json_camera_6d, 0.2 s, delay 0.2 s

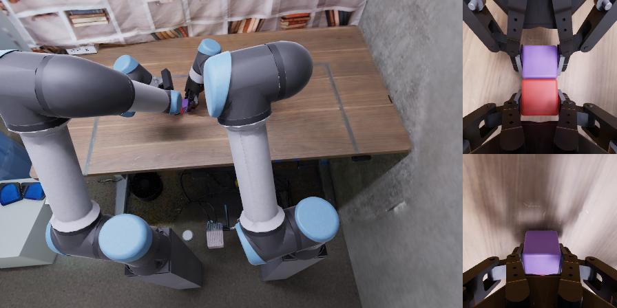R -183 -208 1156, -39 53 75, 25 85 -47, 39. L -231 -196 1152, 42 34 84, 25 85 -47, 39. Camera 946, -2 -48 -88
{"right": {"position": [-0.183, -0.208, 1.156], "rotation": [0.885, -0.008, 0.465, 0.254, 0.846, -0.469], "gripper": 0.039}, "left": {"position": [-0.231, -0.196, 1.152], "rotation": [0.869, -0.413, -0.274, 0.255, 0.847, -0.467], "gripper": 0.039}}

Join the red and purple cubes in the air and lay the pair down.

{"right": {"position": [-0.186, -0.203, 1.162], "rotation": [0.884, -0.004, 0.468, 0.254, 0.845, -0.471], "gripper": 0.000}, "left": {"position": [-0.230, -0.195, 1.152], "rotation": [0.867, -0.414, -0.276, 0.256, 0.846, -0.467], "gripper": 0.072}}
